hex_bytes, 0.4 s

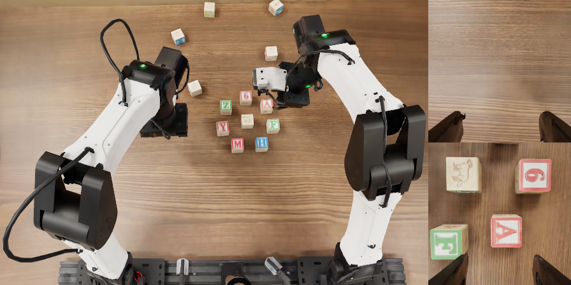R 145 817 389, -34 94 1, -4 -2 100, 46. L -120 790 291, -1 100 0, 100 1 3, 52. Camera 895, -1 95 32, 100 1 0

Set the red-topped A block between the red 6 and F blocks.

64D6A67048097FE80C7DA8008008008008008006C3
